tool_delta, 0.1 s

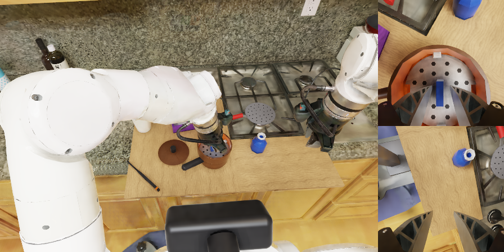R 320 512 378, -1 99 17, 21 -16 96, 31. L 68 635 449, 23 96 14, 51 1 -86, 26. Camera 722, -2 76 65, 100 3 0

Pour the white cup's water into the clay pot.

R500500500500500500499 L505497470500501499499
